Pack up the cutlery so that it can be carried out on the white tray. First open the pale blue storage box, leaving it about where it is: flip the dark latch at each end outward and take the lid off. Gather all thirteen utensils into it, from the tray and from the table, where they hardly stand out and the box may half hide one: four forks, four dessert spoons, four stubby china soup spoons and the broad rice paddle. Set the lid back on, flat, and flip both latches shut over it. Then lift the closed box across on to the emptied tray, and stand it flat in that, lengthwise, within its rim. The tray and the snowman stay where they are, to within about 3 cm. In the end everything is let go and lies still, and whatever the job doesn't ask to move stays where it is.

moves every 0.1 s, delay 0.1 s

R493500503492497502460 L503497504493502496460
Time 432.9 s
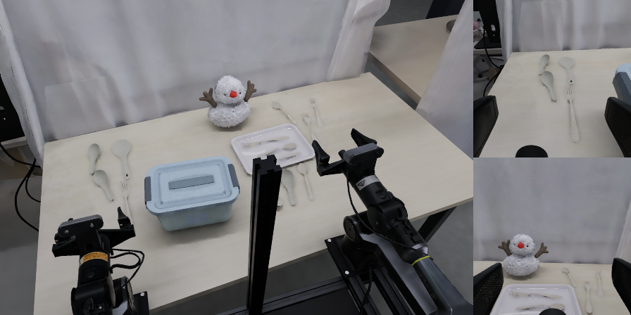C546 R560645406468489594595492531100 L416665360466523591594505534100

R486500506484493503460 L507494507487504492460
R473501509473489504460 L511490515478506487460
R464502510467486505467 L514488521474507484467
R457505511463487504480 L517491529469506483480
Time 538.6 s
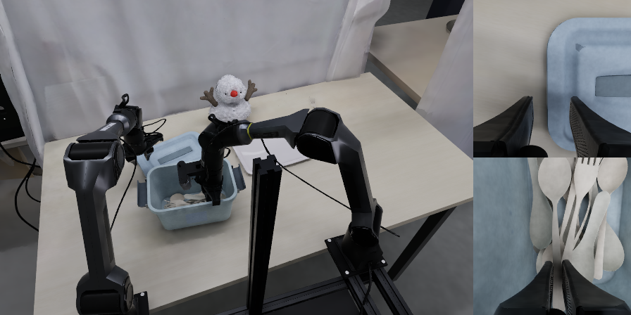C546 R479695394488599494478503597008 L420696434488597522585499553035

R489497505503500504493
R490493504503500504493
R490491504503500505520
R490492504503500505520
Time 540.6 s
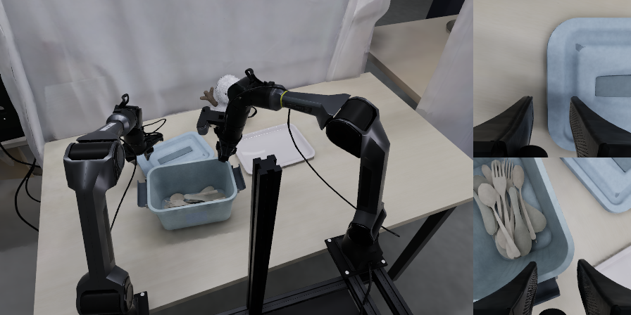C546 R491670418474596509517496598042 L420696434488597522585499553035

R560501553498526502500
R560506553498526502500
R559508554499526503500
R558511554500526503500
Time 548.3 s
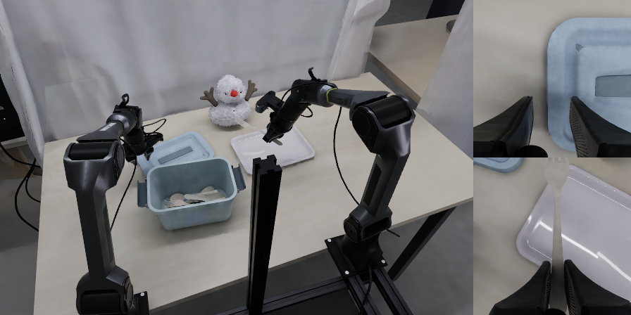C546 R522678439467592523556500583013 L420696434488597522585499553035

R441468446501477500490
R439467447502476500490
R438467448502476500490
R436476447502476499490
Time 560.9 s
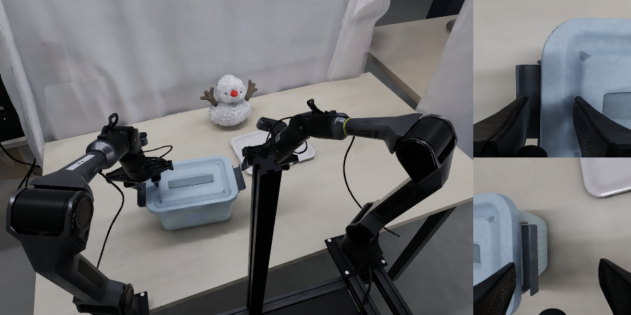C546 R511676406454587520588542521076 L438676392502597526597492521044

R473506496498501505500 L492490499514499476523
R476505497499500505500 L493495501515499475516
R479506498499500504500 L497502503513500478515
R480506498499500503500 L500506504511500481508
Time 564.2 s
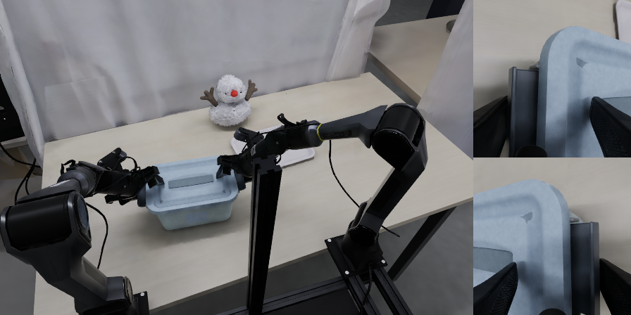C546 R494681402448583521585549518071 L439681394535578552584449519071

R498497500503501499493 L505496499506498503493
R498496500504501497489 L506495500506498505489
R498495499504501496492 L507494499506499505492
R497494500505501493487 L507494499506499508487
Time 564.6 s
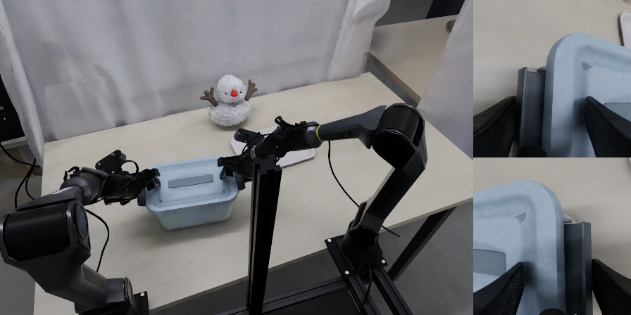C546 R495682403452584524587545518058 L437681394527576559586454521059

R497493500506500491490 L508494499505499509490
R497494500507500490486 L509496498504499511486
R498496500507500489490 L510497496504500512490
R499497500507500488486 L508500495503500513486
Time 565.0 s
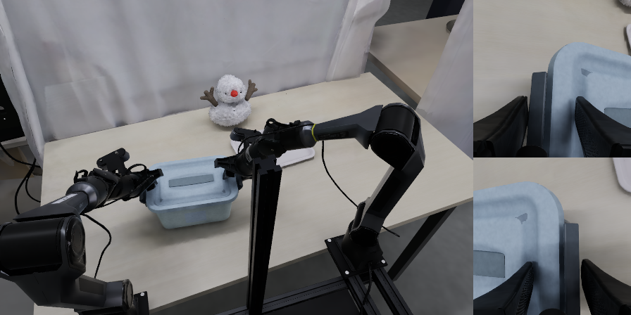C546 R496681403461587529592534519042 L437679395515575565591464520042

R503499500506501485491 L503501496504499515491
R505500501504501489495 L501501497503499510495
R505500501502501493500 L502501497502500506500
R504501501501501496469 L501500499502501503469
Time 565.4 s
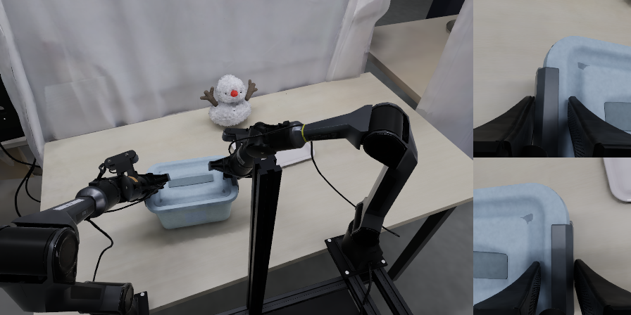C546 R495680403471590534595523521031 L438679394505575566595476521031

R504501501501501497470 L502500499501501501470
R502501500501500499478 L504501498500502501478
R502501500501500499478 L504501498500502501478
R502502500501499499478 L504501498500502501478
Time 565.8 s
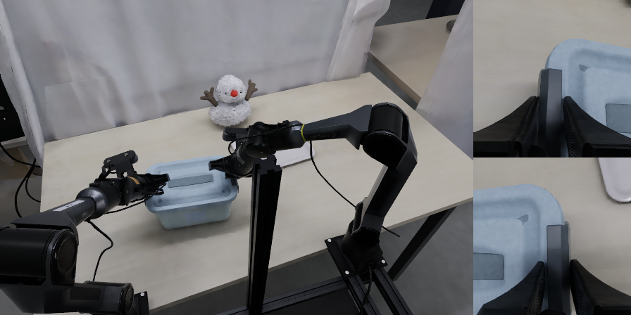C546 R495680403473590534596521520023 L437679394503574567595477522023

R501502500 L504501499
L503501499
L503501499
L503501499
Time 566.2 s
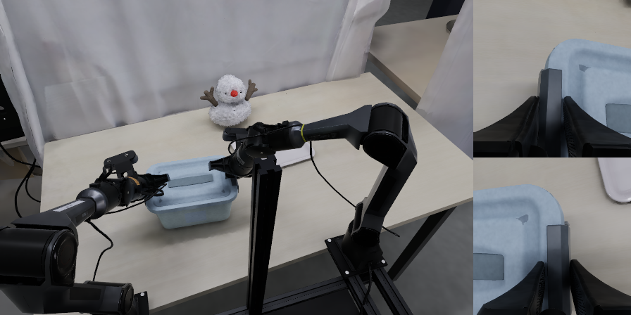C546 R495680403473590535596521520023 L437679394503574567595477522023

L503501499
L503500499
L503500499
L503501499
R501492500 L502492500502501499490
R501484501502498500490 L501483501505500498490
R507476506 L506476506505499499490
R511470512 L510468513505498499490
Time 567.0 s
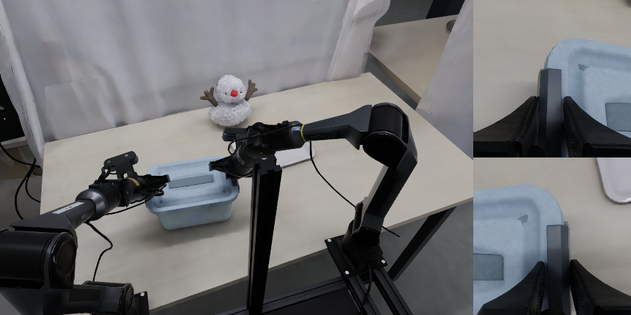C546 R496679403474590535596519521023 L438679393504574567595476521023

R519467524501498502490 L520463526505497499490
R526467534502497503490 L526462536506497500490
R534471542502497502490 L533466543506497499490
R538476545502497502490 L537471546506497499490
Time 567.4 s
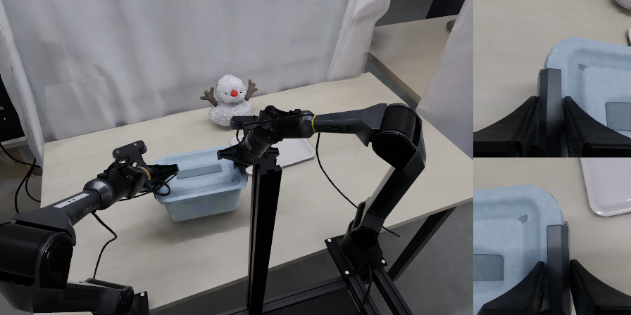C546 R503673410474590534595518524023 L445673398502575566594476524023

R540480546501497502490 L539475547506496499490
R541482546501497502490 L540476547506496499490
R540483546501497502490 L540477547506496500490
R540484545501497503490 L539478547505496500490
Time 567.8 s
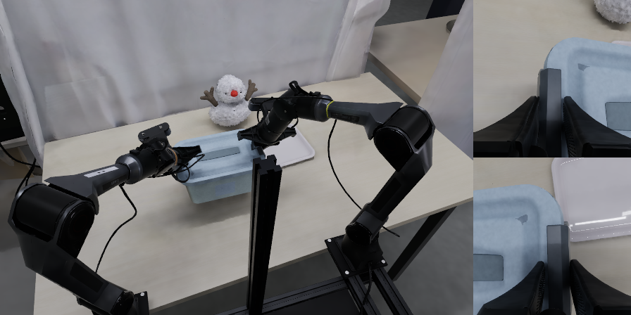C546 R516670425473590533594518528023 L458670410499574567593476528023

R540487545501497503490 L538480547505496500490
R539489544501497503490 L537481546504496500490
R538490544501497502490 L536482546504496500490
R538490544501497502490 L536482546505496500490
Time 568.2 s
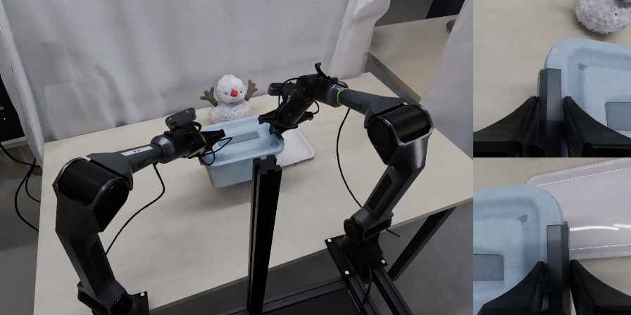C546 R529669440472590533593518531023 L472669424497574567592476531023

R538491544501496502490 L536483545504496499490
R538492544501496502490 L537484545504495499490
R537492543501496503490 L535485544504496499490
R536493541501497503490 L534484542504496499490
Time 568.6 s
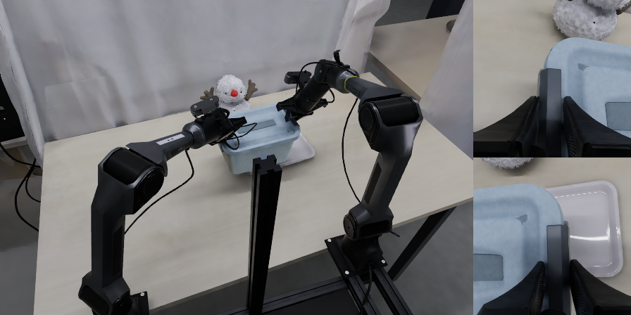C546 R543670455471591531592518535023 L486669437494574567591477534022

R531494536501497503490 L529485538504496499490
R527494531501497503490 L525486534504497499490
R520496523501498503490 L517488527504497499490
R514497518501498503490 L511489523504498499490
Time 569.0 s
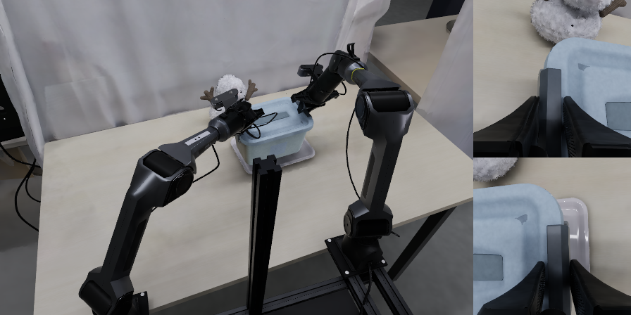C546 R554672467470591530591518537023 L498672447491574567590477537022

R507497511501499503490 L504489516504498499490
R503496506502500503490 L499488512504499499490
R500491503502500503490 L496485510505499499490
R500488502502500503490 L495482510505499499490
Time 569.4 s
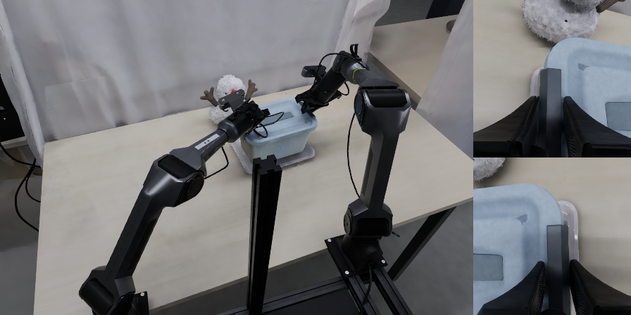C546 R557676471470591528590518538023 L501675450490574566590478538022

R499487501502500503490 L495481510505499499490
R499486501503500503490 L495480510505500499490
R498486501503500503490 L494479509505500499490
R497486501503500503490 L493479509505500499490
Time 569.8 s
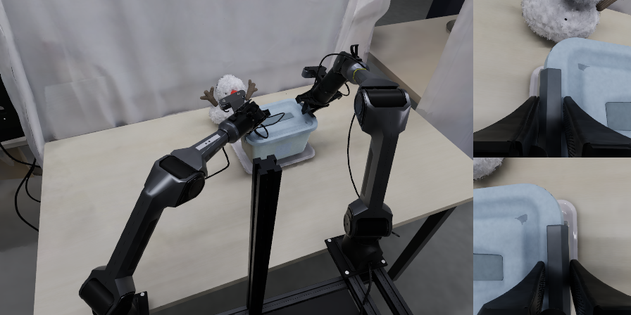C546 R557676471469591528590519538023 L502675450490574566590478538022

R498487501502500503490 L495481509505500498490
R498488501 L497483507505500498490
R499490501 L498486505504499498490
R500494500 L499490504503499498490
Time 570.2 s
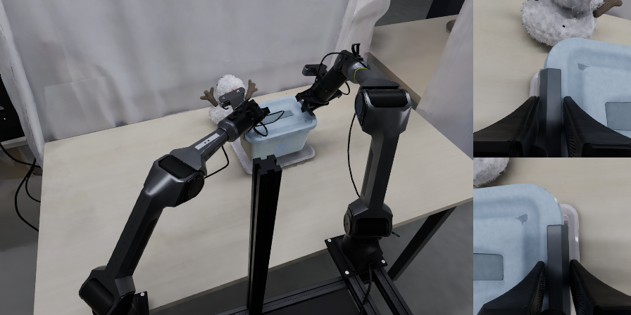C546 R557674471468590530590520538023 L501673451490573568590478537022

R501498500 L500494503
L500497502
L500498501
R500502499
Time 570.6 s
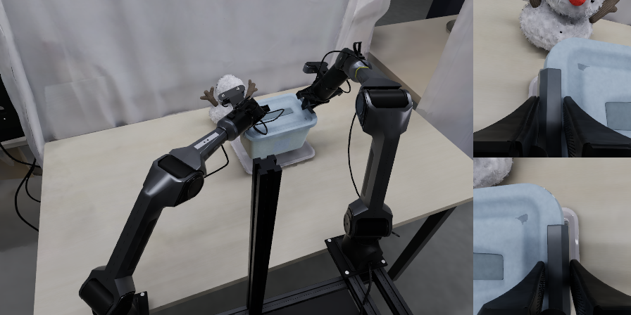C546 R557672472467589531590520539023 L501671452490572569591478536022

R500502499
R500502499
R500502499
R500502499
R500502499
R500502499
R500502499
R500502499
R500502499
R500502499
R500502499
R500506500 L500505501
R501511501 L501512501
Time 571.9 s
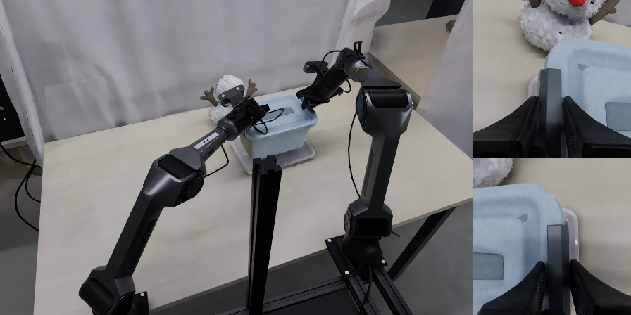C546 R557672472467589531590520539023 L501671452490571569590477537022

R501515501 L501516501
R501517500 L501518501
R500514500 L500516501
R500511500 L500512501
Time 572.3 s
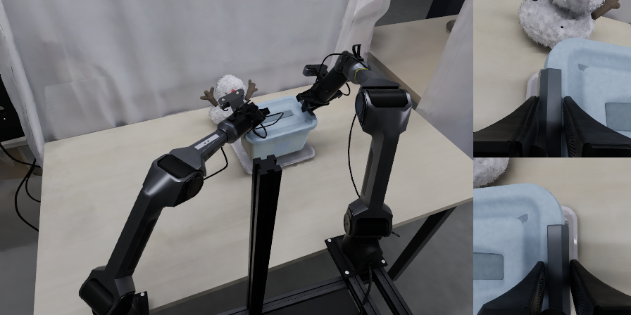C546 R557675472468589531590519539023 L502675452491572569590476537022

R500508500 L500509501
R499507500 L499507501
R499506500 L499507501
R500506500 L499506501
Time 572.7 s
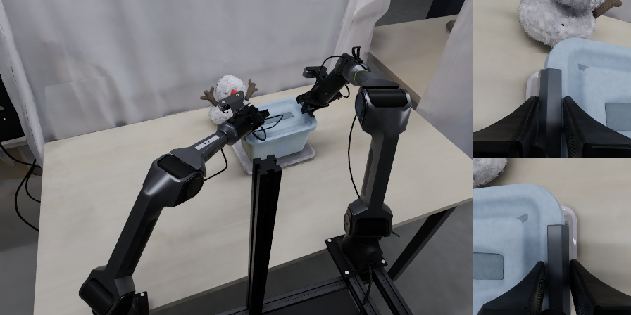C546 R557677472467589531590519539023 L502676452491571570590475537022

R499505499 L499506501
R499505499 L499505501
R499504499500500500522 L500505501499500501523
R499504499500500500522 L500504501499500501523
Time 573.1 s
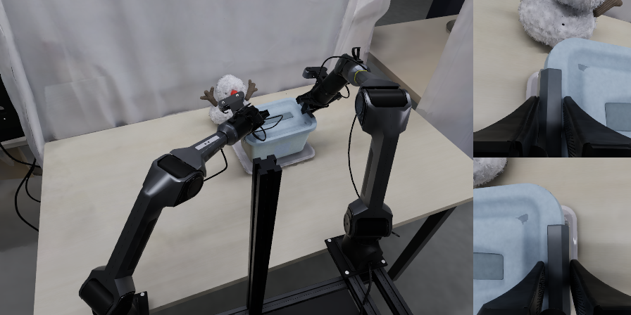C546 R557677472467589531590520539024 L501677452491571570589475537024

R498501500500500500518 L501503501499501502518
R499498502 L501512494496502506500
R500494503 L500515491494502507500
R500491503 L499513491494502507500
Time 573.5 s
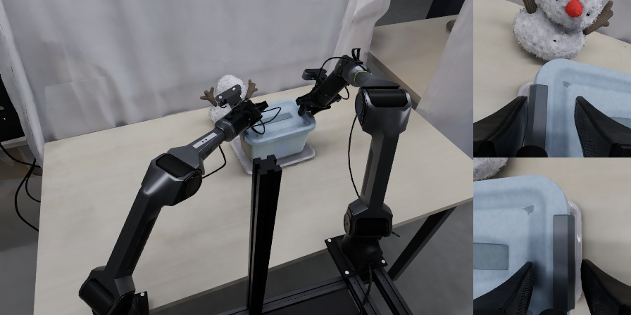C546 R557678470466590528589521540044 L501671455494568573587467538044

R500486504 L499510490493502508500
R501483505502502499500 L499509490493502508500
R503476503503502499500 L496503486492502508500
R505471501504502498500 L494501482491502507500
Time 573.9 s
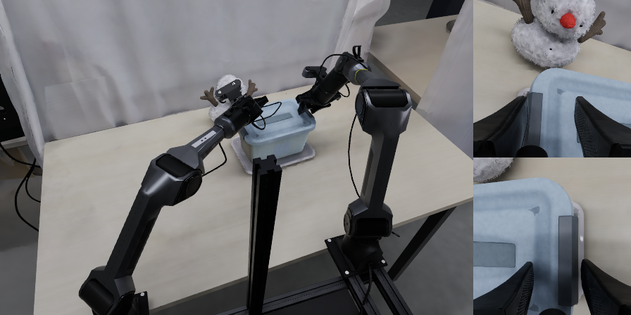C546 R556675470465589527589523540044 L501666456493566575587467537044

R512468493505502499522 L485498471491502507522
R519467487507503499522 L477494462492503506522
R523474484507503500534 L476501461492503506534
R522482484506503500523 L480507466493503506524
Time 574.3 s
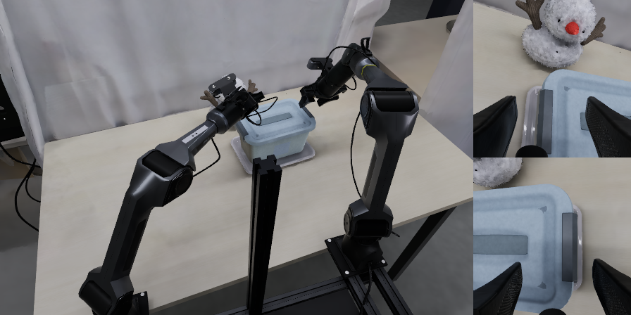C546 R559665467465588532589521540070 L496658449493568573587468537070

R514491491504502500512 L487515477494502507512
R508496498503502500500 L493519485494502507500
R505498502 L497522490494502507500
R504499503 L499523491493502507500
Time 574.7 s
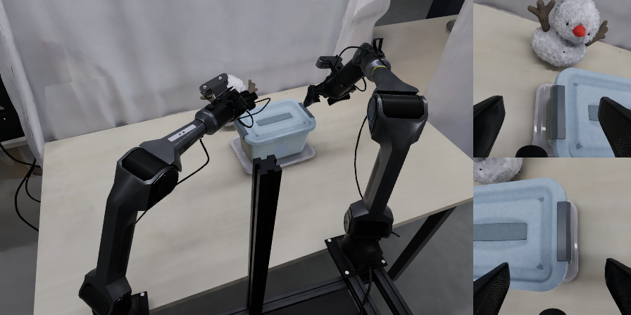C546 R562662463464587534589521540088 L492655444494567574587468537087

R504498504 L499522492493502506500
R504498504 L499522492493502506500
R504498504 L499520492494501506500
R504499504 L499517494495501505500
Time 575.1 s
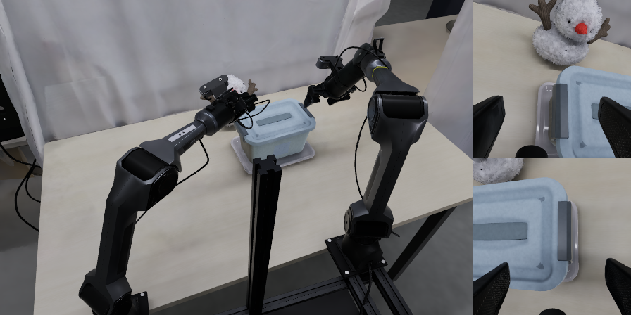C546 R562662463464587535589521540088 L492657443493568573588470536087

R503499503 L499513496496500503500
R502500501 L501508497
L502503498
L502501499
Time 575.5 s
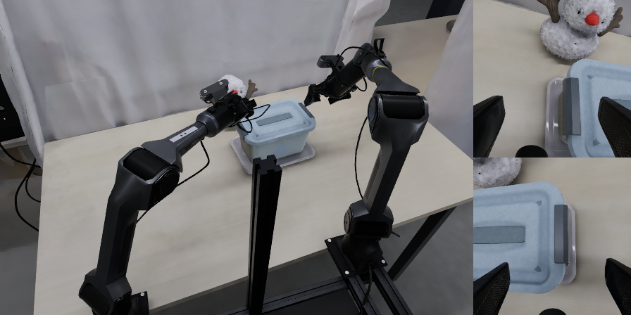C546 R563662463464586536590520539088 L491660442490571570589475538087

hold
hold
hold
hold
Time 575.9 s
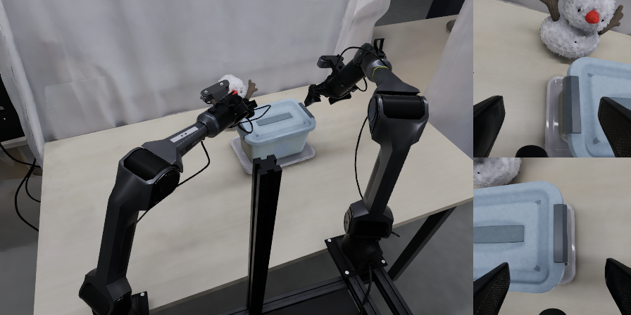C546 R563662463465586536590520539088 L491660442490571570589475538087

hold
hold
hold
hold
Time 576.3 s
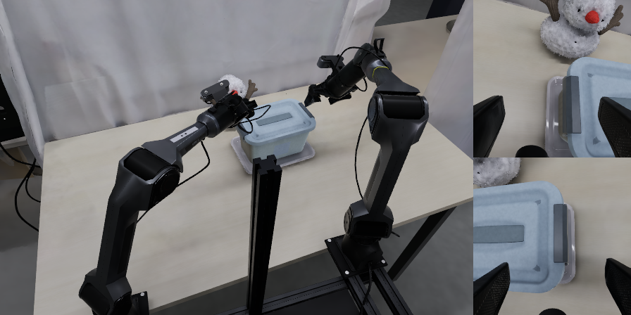C546 R563662463465586536590520539088 L491660442490571570589475538087

hold
hold
hold
hold
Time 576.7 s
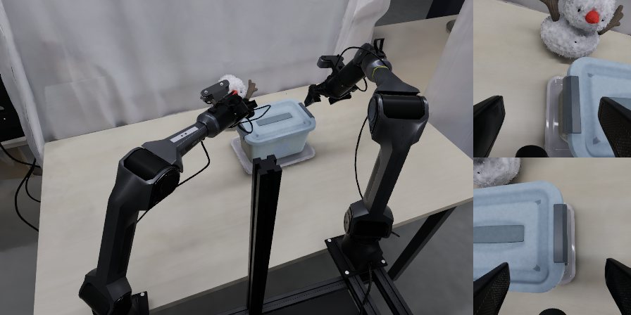C546 R563662463465586536590520539088 L491660442490571570589475538087

done
